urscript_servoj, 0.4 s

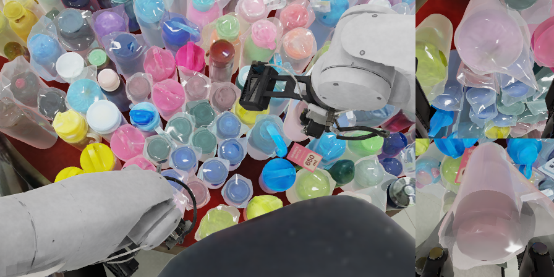R joints 71 -52 -56 -120 36 -2 67, 319 -203 353, 0 0 -100, 81 -59 0, 55. L joints 131 80 -127 -127 141 -14 31, 254 99 209, 0 0 -100, 88 48 0, 105. Camera 194 21 1049, 20 -7 -98, -31 -95 0
servoj([1.2447, -0.9100, -0.9729, -2.0974, 0.6258, -0.0390, 1.1632]) # right
rq_move(139) # right
servoj([2.2841, 1.3877, -2.2248, -2.2131, 2.4545, -0.2468, 0.5457]) # left
rq_move(33) # left

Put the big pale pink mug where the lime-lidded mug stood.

rq_move(225) # right
servoj([2.4000, 1.4391, -2.1832, -2.1647, 2.4911, -0.2852, 0.4705]) # left
rq_move(31) # left
